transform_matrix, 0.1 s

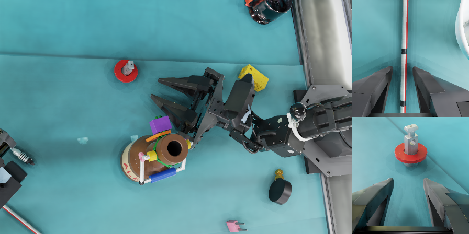R 81 -60 28, 49 84 -22, 86 -50 0, 30. L -82 231 14, -35 -36 -86, -73 68 2, 20. Camera -114 199 696, 19 -38 -90, -9 -92 37
right matrix: 0.115 0.865 0.489 0.081 0.193 -0.503 0.843 -0.060 0.974 -0.002 -0.225 0.028; gripper: 0.030
left matrix: -0.581 -0.732 -0.355 -0.082 -0.637 0.681 -0.361 0.231 0.506 0.016 -0.862 0.014; gripper: 0.020

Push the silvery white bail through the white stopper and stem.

right matrix: 0.114 0.864 0.490 0.081 0.192 -0.503 0.842 -0.060 0.975 -0.002 -0.224 0.028
left matrix: -0.589 -0.725 -0.357 -0.083 -0.631 0.688 -0.358 0.230 0.506 0.015 -0.863 0.014; gripper: 0.000
